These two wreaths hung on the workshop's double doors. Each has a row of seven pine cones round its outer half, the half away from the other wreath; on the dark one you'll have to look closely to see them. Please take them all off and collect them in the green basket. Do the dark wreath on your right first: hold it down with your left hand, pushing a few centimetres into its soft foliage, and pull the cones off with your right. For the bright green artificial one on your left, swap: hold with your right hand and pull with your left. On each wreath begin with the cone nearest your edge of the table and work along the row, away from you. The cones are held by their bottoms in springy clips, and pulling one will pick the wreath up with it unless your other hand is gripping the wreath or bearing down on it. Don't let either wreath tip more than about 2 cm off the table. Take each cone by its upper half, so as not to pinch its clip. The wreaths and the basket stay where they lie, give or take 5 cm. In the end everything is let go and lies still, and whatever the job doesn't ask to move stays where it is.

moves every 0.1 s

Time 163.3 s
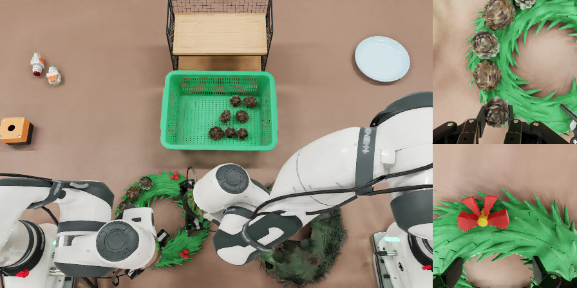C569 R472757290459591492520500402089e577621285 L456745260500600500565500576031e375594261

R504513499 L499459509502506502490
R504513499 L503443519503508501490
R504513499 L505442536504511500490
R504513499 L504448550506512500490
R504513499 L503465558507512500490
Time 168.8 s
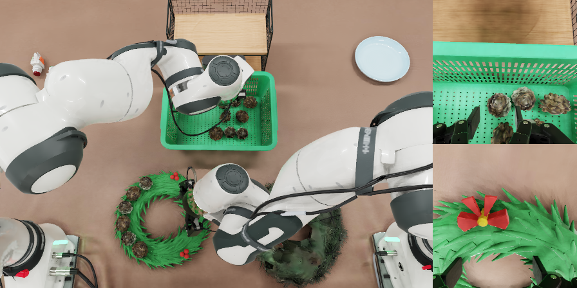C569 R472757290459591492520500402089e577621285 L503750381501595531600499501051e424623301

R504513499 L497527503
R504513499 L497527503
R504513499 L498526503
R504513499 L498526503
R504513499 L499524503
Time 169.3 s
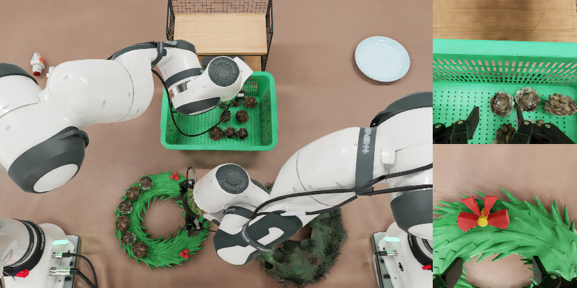C569 R472757290459591492520500402089e577621285 L502752381500595530600500502051e424624302

R504513499 L501520503
R504513499 L503517503
R504513499 L504516503
R504513499 L503516503
R504513499 L503517503
R504513499 L503517503
R504513499 L503517502
R504513499 L503517502
R504513499 L503517503
R504513499 L503517502
R504513499 L503517502
R504513499 L503502502500498499500
R504513499 L502488502
R504513499 L500467499499495499500
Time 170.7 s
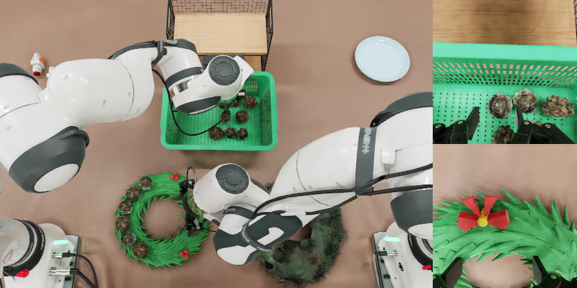C569 R472757290459591492520500402089e577621285 L503750382500595531600499502051e424623301

R504513499 L495450494498493500500
R504513499 L488440485497491500500
R504513499 L483437477496490500500
R504513499 L474448463496489500500
R504513499 L466461451496489500500
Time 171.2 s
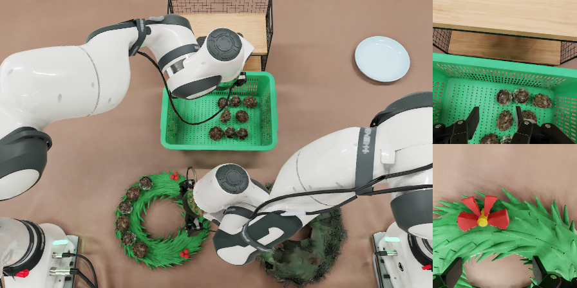C569 R472757290459591492520500402089e577621285 L500726378499596529599498512051e415612295

R504513499 L463482445496489500505
R504513499 L462497444496490500505
R504513499 L463507448496490500500
R504513499 L464512452497491500500
R504513499 L466514455498491500500
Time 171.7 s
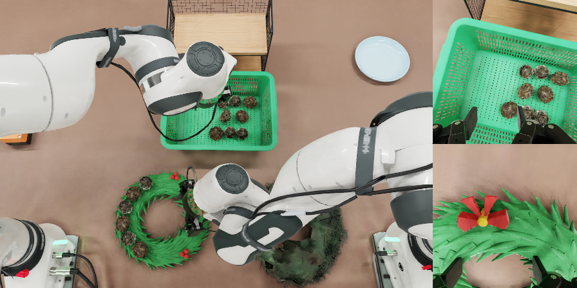C569 R472757290459591492520500402089e577621285 L489721360496597524597499523056e403602286

R504513499 L468513457498491499500
R504513499 L469512457499491499500
R504513499 L470511457499491498500
R504513499 L471510458500492498500
R504513499 L472510458500492498506
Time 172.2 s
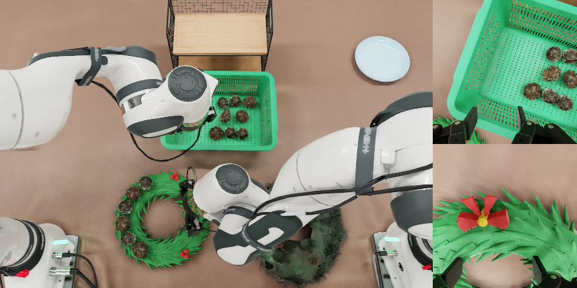C569 R472757290459591492520500402089e577621285 L479725344494598519594500533056e395598281

R504513499 L471509457500492498506
R504513499 L472509458500492498506
R504513499 L473508458501492498500
R504513499 L474508458501492498500
R504513499 L475508459501492498500
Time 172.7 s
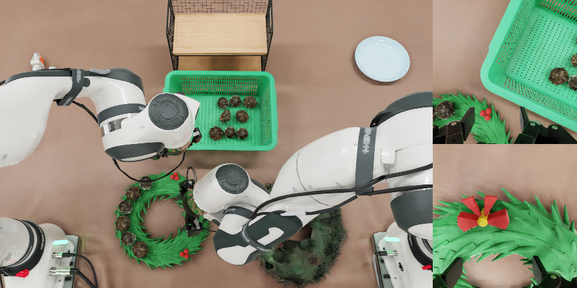C569 R472757290459591492520500402089e577621285 L469727328492598516591500542062e386595276

R504513499 L475508458501492498500
R504513499 L475507458500492497500
R504513499 L476507458500492497500
R504513499 L477507456500491497507
R504513499 L479507454499491497507
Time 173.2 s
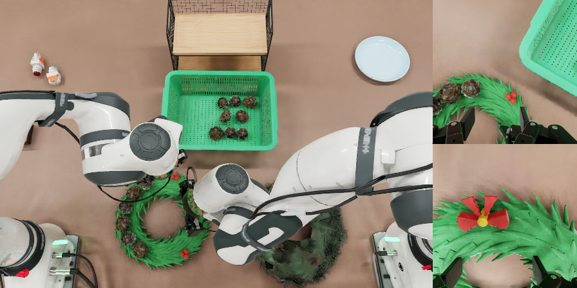C569 R472757290459591492520500402089e577621285 L461730313491599514587501550065e377594271

R504513499 L480506454499491497506e471499491
R504513499 L481506453499492497500e471499492
R504513499 L482506453499491497500
R504513499 L482506454499491497500
R504513499 L483506455499491497500
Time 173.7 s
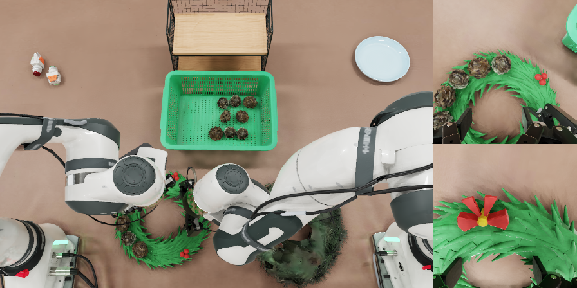C569 R472757290459591492520500402089e577621285 L454733295490599511582501558069e370593268

R504513499 L484506454499492497500
R504513499 L485505454499492497500
R504513499 L486507454499492497506
R504513499 L486508454500492496506
R504513499 L487510455500493496506
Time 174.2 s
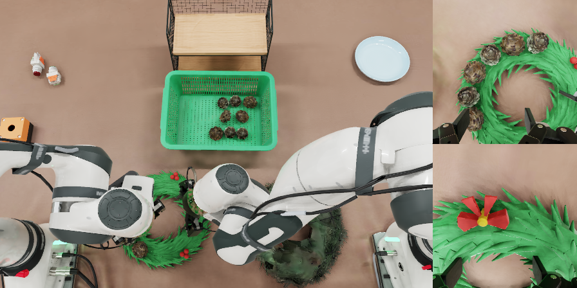C569 R472757290459591492520500402089e577621285 L449735278490599508577502564075e364594266

R504513499 L487516459500493497500
R504513499 L489520465500493497500
R504513499 L491522471500494497500
R504513499 L494521477500495498500
R504513499 L497522485500496499500
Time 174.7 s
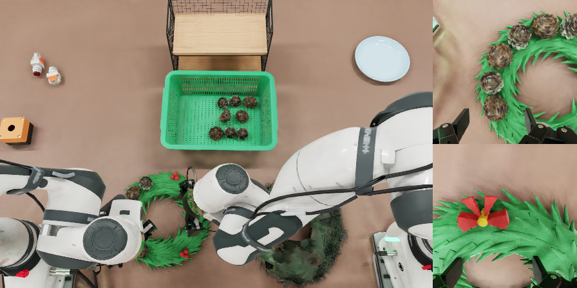C569 R472757290459591492520500402089e577621285 L444741267492599507573501568075e364594265

R504513499 L500523490500497499500
R504513499 L502523494
R504513499 L502522495
R504513499 L502520497
R504513499 L503519498
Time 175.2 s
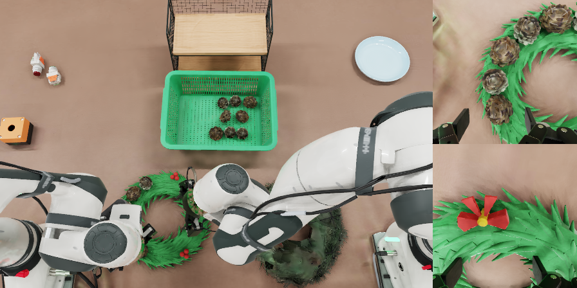C569 R472757290459591492520500402089e577621285 L444746265493600506572501569075e369593265

R504513499 L503518498
R504513499 L503518499
R504513499 L503515500
R504513499 L503512501
R504513499 L503509502
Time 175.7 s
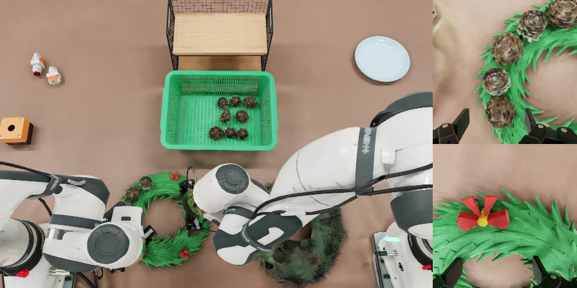C569 R472757290459591492520500402089e577621285 L444749264492600506572502570075e374593265

R504513499 L504507502
R504513499 L503506501
R504513499 L503505501
R504513499 L503504501
R504513499 L504504501
R504513499 L504504501
R504513499 L504504501
R504513499 L503504501
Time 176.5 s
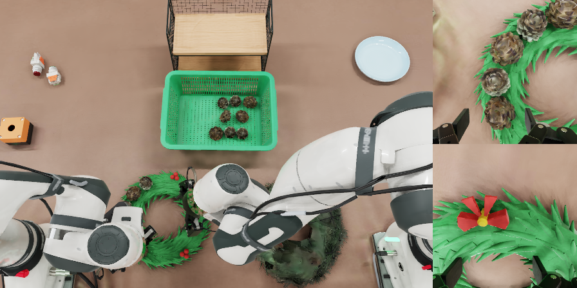C569 R472757290459591492520500402089e577621285 L444750265493600506572501570075e375593265

R504513499 L503504501
R504513499 L503504501
R504513499 L503503501
R504513499 L503503501
R504513499 L503503500
R504513499 L503503500
R504513499 L503503500
R504513499 L503503501
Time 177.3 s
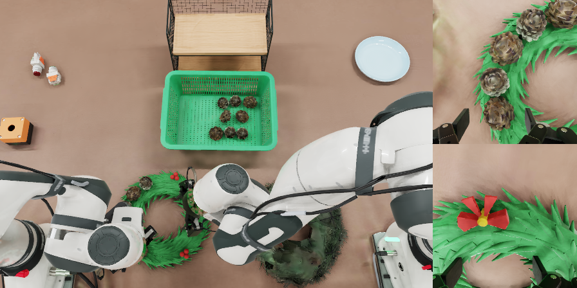C569 R472757290459591492520500402089e577621285 L444750265493600506572501570075e376593265

R504513499 L503503501
R504513499 L502502500
R504513499 L502502500
R504513499 L501501500
R504513499
R504513499
R504513499
R504513499
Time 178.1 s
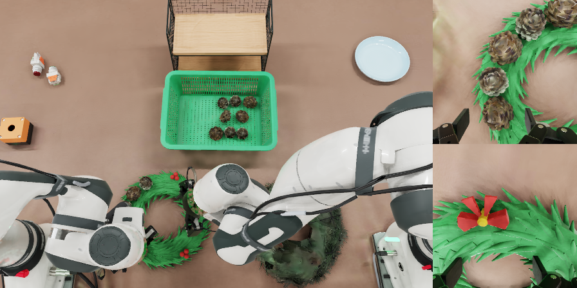C569 R472757290459591492520500402089e577621285 L444750265493600507572501570075e376593265

R504513499
R504513499
R504513499
R504513499
R504513499
